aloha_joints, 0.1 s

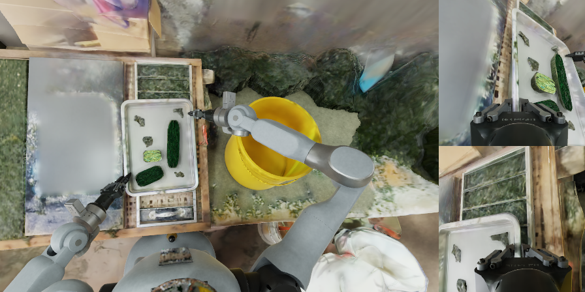R joints -141 -50 84 92 146 -19 13, 618 -77 219, 45 51 -73, 18 -86 -48, 14. L joints 115 -41 -34 -130 -78 9 -8, 378 174 143, 78 -45 -43, -12 -79 60, 13. Camera 134 13 1106, 35 -21 -91, -8 -98 19
[2.000, -0.723, -0.592, -2.262, -1.357, 0.164, -0.132, 0.13, -2.461, -0.870, 1.469, 1.600, 2.542, -0.330, 0.222, 0.13]

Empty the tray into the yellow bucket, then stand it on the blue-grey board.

[1.953, -0.666, -0.666, -2.321, -1.444, 0.248, -0.177, 0.00, -2.384, -0.802, 1.483, 1.650, 2.600, -0.353, 0.279, 0.00]
